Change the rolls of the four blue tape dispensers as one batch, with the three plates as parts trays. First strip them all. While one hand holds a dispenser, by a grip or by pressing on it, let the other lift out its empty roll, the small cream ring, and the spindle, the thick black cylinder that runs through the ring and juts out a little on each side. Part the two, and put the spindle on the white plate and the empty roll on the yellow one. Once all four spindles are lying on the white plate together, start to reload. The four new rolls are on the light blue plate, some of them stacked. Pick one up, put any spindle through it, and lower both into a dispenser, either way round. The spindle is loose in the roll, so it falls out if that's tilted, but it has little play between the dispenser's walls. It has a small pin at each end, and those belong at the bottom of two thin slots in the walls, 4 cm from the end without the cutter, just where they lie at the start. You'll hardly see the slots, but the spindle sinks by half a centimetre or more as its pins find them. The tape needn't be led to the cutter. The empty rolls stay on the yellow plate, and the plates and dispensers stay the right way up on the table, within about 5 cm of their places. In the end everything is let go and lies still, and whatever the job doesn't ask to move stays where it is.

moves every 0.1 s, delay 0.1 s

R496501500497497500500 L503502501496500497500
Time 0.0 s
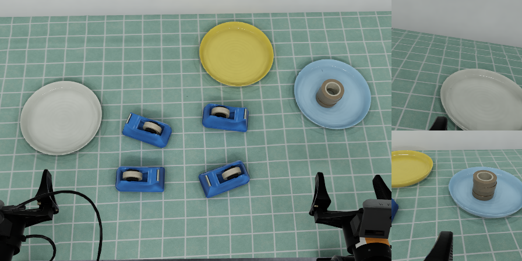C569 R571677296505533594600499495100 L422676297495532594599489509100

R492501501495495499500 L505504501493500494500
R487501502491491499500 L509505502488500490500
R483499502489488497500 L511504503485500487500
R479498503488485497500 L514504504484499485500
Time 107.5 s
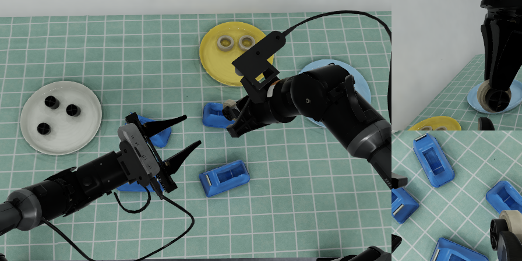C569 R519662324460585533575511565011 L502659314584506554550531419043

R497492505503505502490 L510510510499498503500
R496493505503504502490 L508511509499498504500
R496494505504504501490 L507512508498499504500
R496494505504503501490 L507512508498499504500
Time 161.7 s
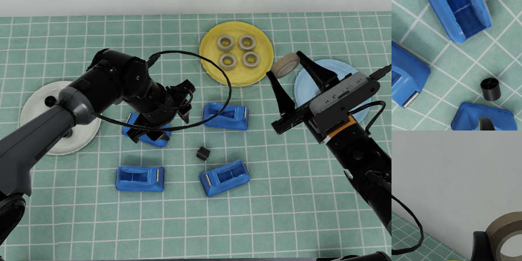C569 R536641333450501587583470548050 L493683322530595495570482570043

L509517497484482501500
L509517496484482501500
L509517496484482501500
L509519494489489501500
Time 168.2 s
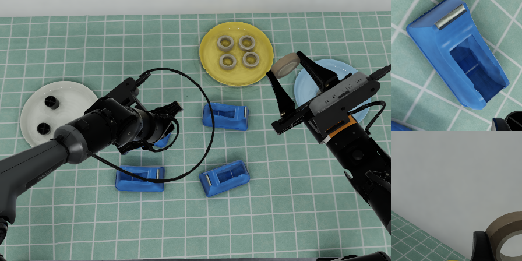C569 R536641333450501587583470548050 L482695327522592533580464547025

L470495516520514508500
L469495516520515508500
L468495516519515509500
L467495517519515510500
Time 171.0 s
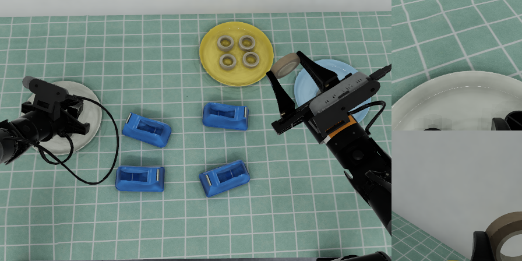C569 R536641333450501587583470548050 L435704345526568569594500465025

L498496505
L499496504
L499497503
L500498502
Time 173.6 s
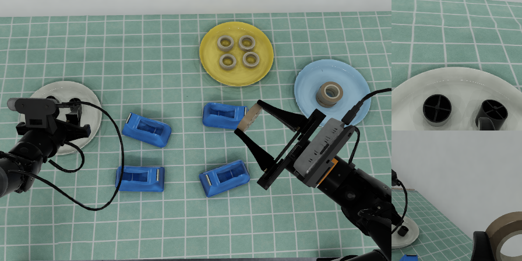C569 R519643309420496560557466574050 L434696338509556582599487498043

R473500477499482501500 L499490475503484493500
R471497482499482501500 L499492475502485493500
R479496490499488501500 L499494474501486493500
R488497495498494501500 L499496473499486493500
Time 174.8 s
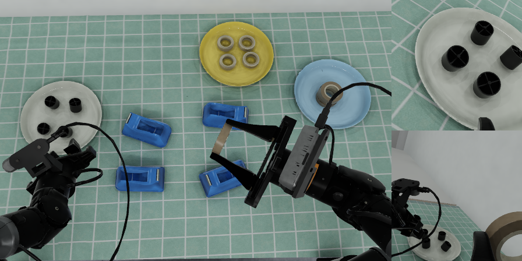C569 R510642302410496543542467585050 L434697316480566572582471549043

L497506513501497501500
L498504513
L499502512502499501500
L500502511
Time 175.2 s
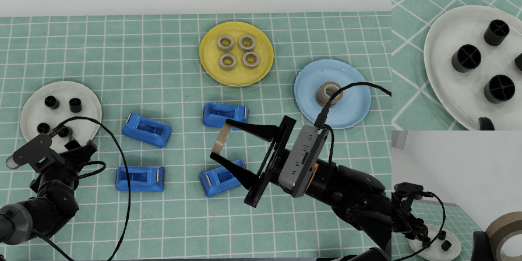C569 R510643302410497543542467585050 L433700319476566571581472552043

L500502511
L499502510502499501500
L500501509
L501500506
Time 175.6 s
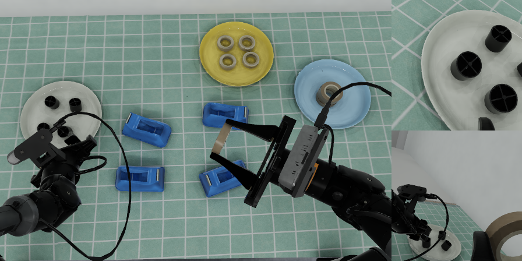C569 R510643302410497543542467585050 L432701322474565572580473553043

L502500504
L501499503
L501499503
L502499503
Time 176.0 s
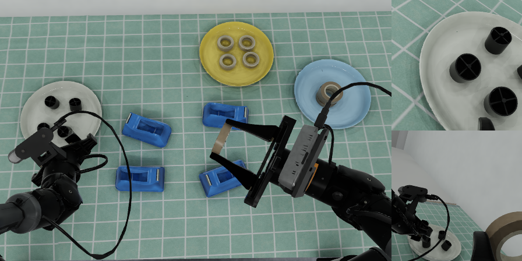C569 R510643302410497543542467585050 L432701323474565572580473554043

L502499502
L502500502
L501500501
hold
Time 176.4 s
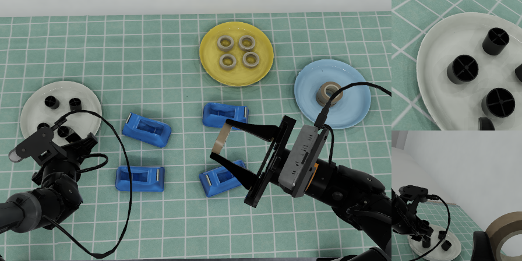C569 R510643302410497543542467585050 L432701323475564572580472553043

hold
hold
L496505506501499502500
L492510513502497505500
L491512517503497506500
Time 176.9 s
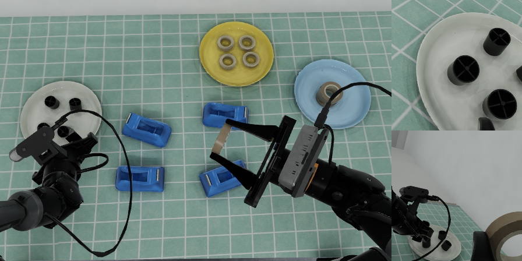C569 R510643302410497543542467585050 L431702325472564572580474554043

L491512519503497505500
L493510516502498503500
L495508513
L497504507
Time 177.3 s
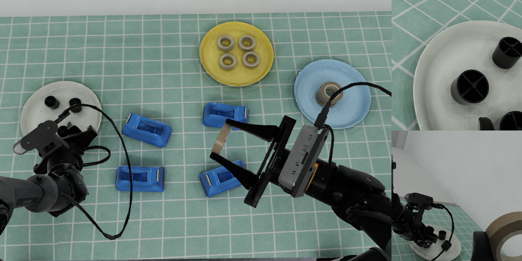C569 R510643302410497543542467585050 L429706330467561572580477555043

L498502503
L499500501501499500489
L499500500501499500489
L500499500501499500495
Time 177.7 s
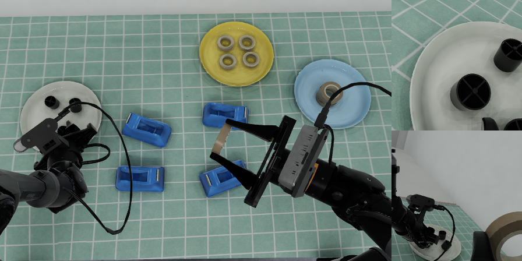C569 R510643302410497543542467585050 L428707331467560573580477556034

hold
hold
hold
L500500500500500500487
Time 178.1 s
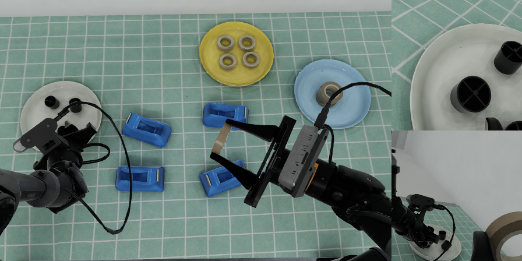C569 R510643302410497543542467585050 L428707331467560573580477556033

L500500500500500500487
L500500500500500500494
hold
hold
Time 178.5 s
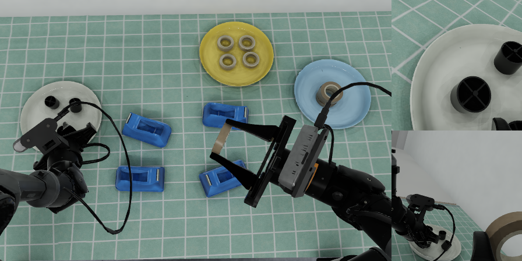C569 R510643302410497543542467585050 L428707331467560573580477556024

hold
L500494499499500500507
L500487499
L500483499
L501483499
L502489499
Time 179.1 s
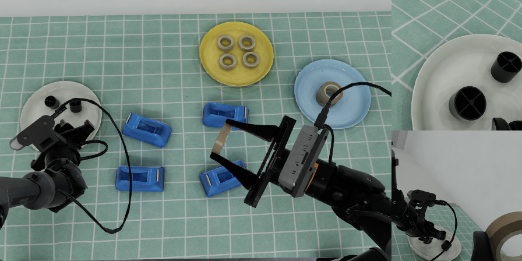C569 R510643302410497543542467585050 L427702331466559573579477556024

L502495499
L502498499
L502499499
L503499499
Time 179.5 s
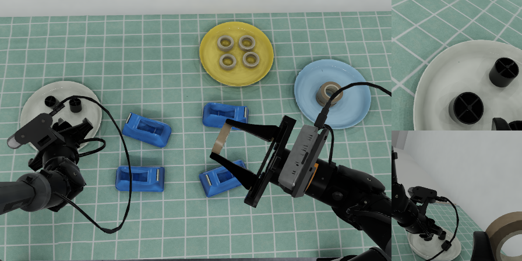C569 R510643302410497543542467585050 L427701331465560572579477557024

L503499500
hold
hold
hold
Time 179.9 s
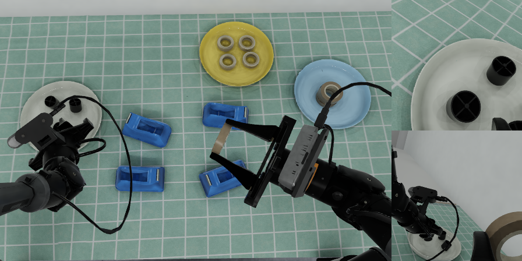C569 R510643302410497543542467585050 L428701331466560572580477556024

hold
hold
L502496499502499495505
L504491498503498491500
L509487496503497484500
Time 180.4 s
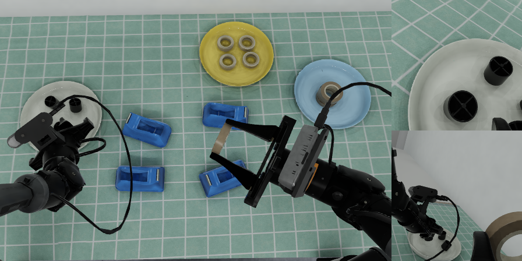C569 R510643302410497543542467585050 L430698331470560574578470556024

L513485493503497480500
L516485491502498478500
L517486489501498477500
L518487488500499477500
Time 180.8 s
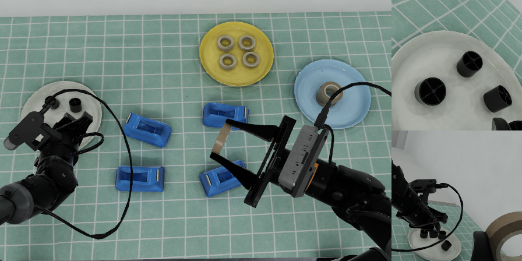C569 R510643302410497543542467585050 L435692330483562576568452555024

L520488488500499476500
L521488488499500476500
L521487488498500476500
L523487488497501477500
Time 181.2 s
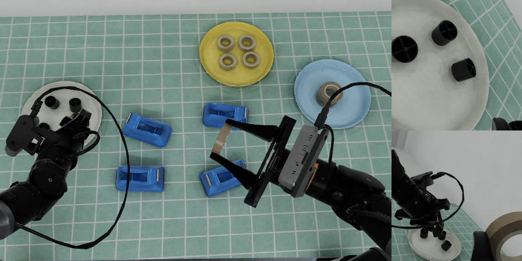C569 R510643302410497543542467585050 L443685327501563577552434554024

L524486488496501477500
L525484489496502476500
L527482490496502476500
L528481490495503476500
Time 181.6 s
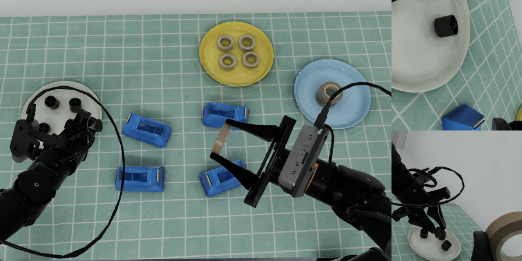C569 R510643302410497543542467585050 L451680324519563575534424556024

L529480490494504477500
L530479489493505477500
L530479489492505477500
L531479489491505478500
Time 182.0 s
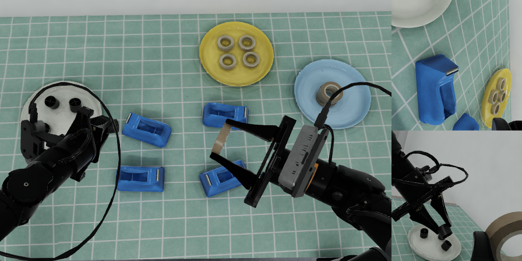C569 R510643302410497543542467585050 L461673320539561569518421559024

L531478489490505478500
L531478489489506479500
L532478488488507479500
L532478487487508480500
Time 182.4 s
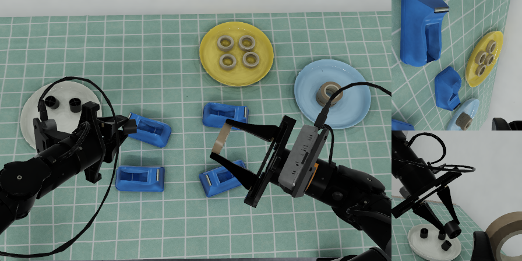C569 R510643302410497543542467585050 L472665317557556560503425566024

L532479487486508481500
L532480488484509482500
L531481488483509483500
L531481487483510484500
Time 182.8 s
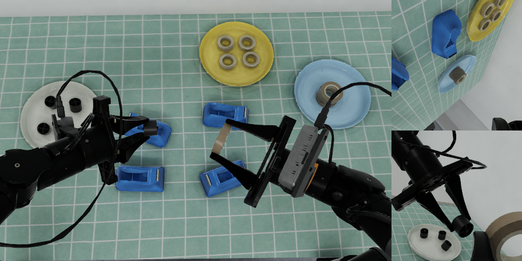C569 R510643302410497543542467585050 L483656313575549544495437578024

L531482487482511485500
L521489491487508490500
L519490492488507491500
L518490493488507492500
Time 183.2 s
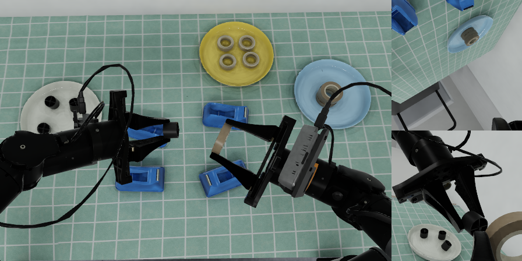C569 R510643302410497543542467585050 L490652310583545532496447585024

L518489493488507492500
L513493494491505494500
L511495495492505495500
L511495495493505496500
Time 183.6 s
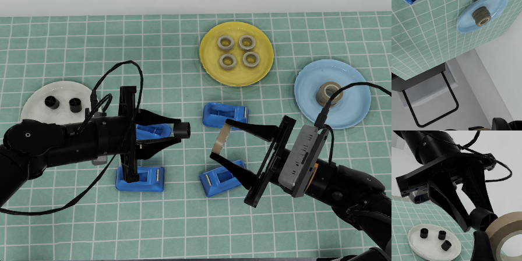C569 R510643302410497543542467585050 L495648308588541522498456590024

L511495495492505496500
L510495495493504496500
L509496495493504497500
L509496496493504497500
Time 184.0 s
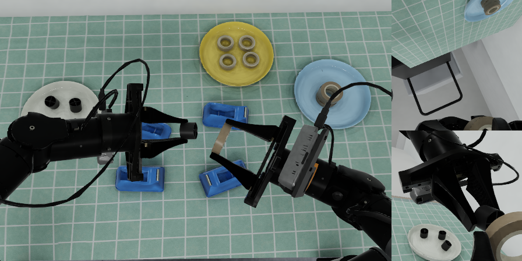C569 R510643302410497543542467585050 L497646307590539517500460592024

L509496496493504497500
L507498496495504497500
L505500497496503498500
L503501498497502499500
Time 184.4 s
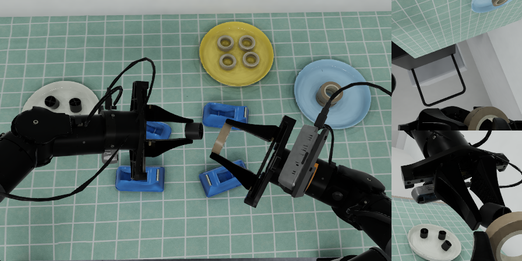C569 R510643302410497543542467585050 L499645306592537513502464593024

L502501499
L502502499
L502502499
L501502500
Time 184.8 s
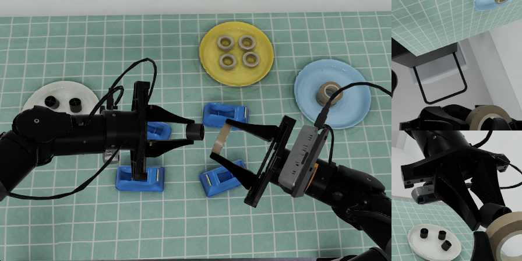C569 R510643302410497543542467585050 L499645306592537512502464593024

hold
hold
hold
hold
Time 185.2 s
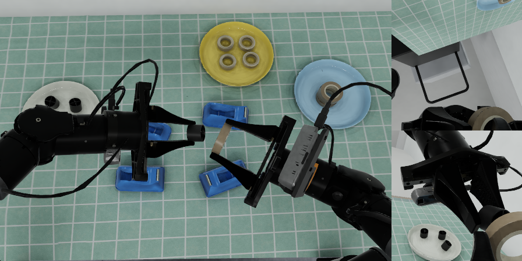C569 R510643302410497543542467585050 L500645306592537511503465594024

R494501500
R488501500
R488501501
R490501503
R492501504
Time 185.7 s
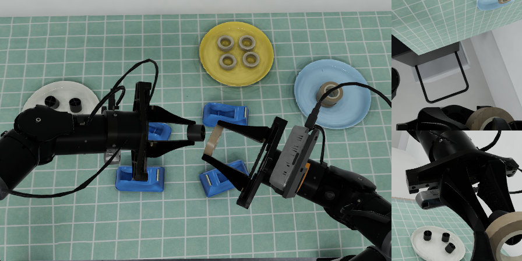C569 R506643301410497543541468585050 L500645306592537511503465594024

R495500503
R497498505
R498497506
R499497505
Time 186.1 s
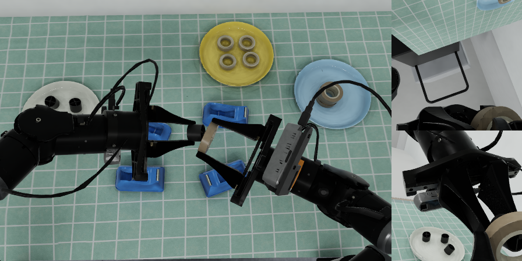C569 R504643303410497543542468585050 L500645306592537511503465594024

R499497505
R499497505
R499498504
R500499503
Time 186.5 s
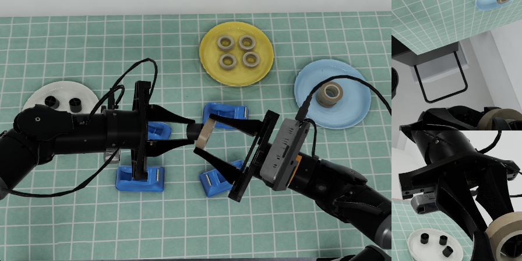C569 R503642304410497542541467585050 L499645307592537512502465594024

R501499502
R501499502
R501498502
R501498502
R501499502
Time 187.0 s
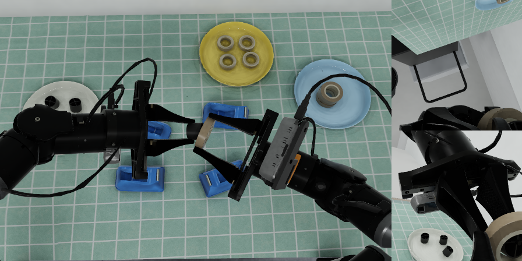C569 R503642304409497542541467585050 L499645307592537512502466594024

R501499501
R501498501
hold
hold
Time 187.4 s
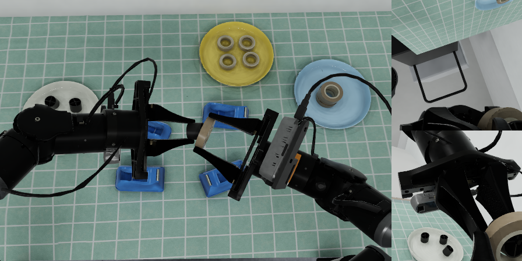C569 R503642304409497542541467585050 L499645307592537512502466594024

hold
R499500499 L500501499506502501500
R497501498 L500501499511504502500
R496502497 L500501499514505502500
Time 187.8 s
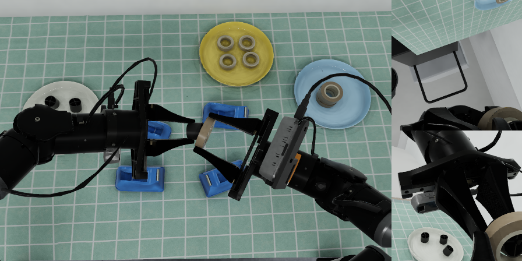C569 R503642304410498542541467585050 L499645307592537512503462592024

R495502497 L500501498515505502500
R495503497 L500501498514505503500
R495504497 L500502498514505503500
R495504496 L500502497515506503500
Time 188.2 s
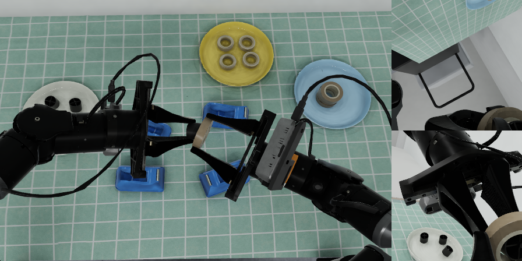C569 R502643304410497543542467584050 L499645307592537514508449585024

R496505496499499501500 L501502496518508503500
R495505495 L501502495519508503500
R495505495 L501502495519508503500
R495505495 L501502495518508503500
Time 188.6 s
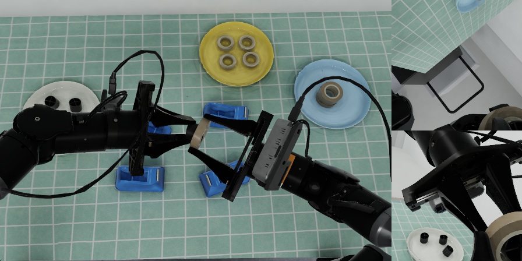C569 R501643304410497544542468585050 L499645307591538515516433573024

R496505495 L500502496517508503500
R496505495 L500502497517507503500
R496505494 L500502497517507503500
R497505495 L499502497512505502500
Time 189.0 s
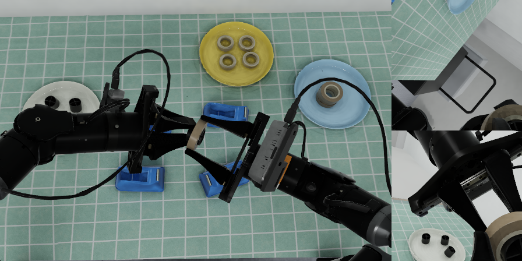C569 R500644304410497543542468585050 L499645307591538515523421557024

R499504495 L499501497506503502500
R499503495 L500502498
R499504495 L500501498
R499503495 L499501498
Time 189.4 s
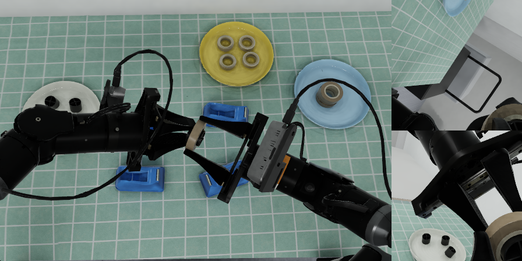C569 R500644304410497543542468585050 L500645306591538515525419553024

R499503496 L499501498
R499502497
R500501498
hold
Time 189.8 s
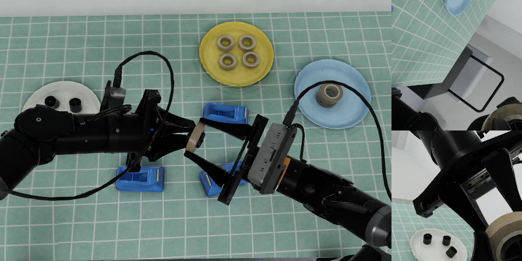C569 R500645303410497543542468585050 L499646306591539514527419553024

hold
L500499500500500499524
L500499500500500499524
L498500503501499500522
